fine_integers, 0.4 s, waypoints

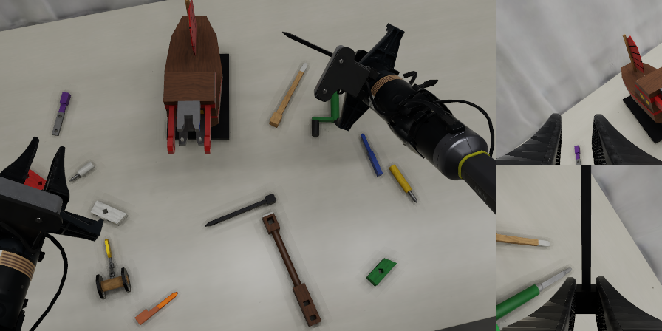R 490 -196 142, 76 15 -63, 61 -51 61, 14. L 325 218 317, 94 -21 -27, -32 -83 -47, 23. Camera 76 18 904, 33 -4 -94, -13 -99 0
49012,-19606,14237,22102,13572,11568,1360,32479,21768,31706,-22181,8424,-17877,2266

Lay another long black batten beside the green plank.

50231,-11092,18986,16223,17395,13476,0,31386,16979,31749,-27774,7687,-15445,2214
